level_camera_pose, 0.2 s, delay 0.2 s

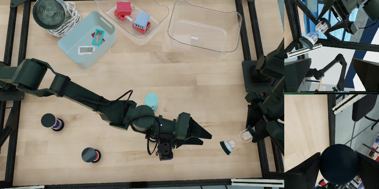R 326 735 90, -37 68 -63, 1 -68 -73, 46. L 174 700 71, 97 1 -26, 4 -99 10, 80. Camera 909, 1 96 27, 100 -1 0
R582684272463568437501432427046 L543675268597501474504401510080

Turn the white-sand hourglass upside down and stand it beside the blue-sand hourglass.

R580681274454556431512427433000 L546675268595499468500400501080
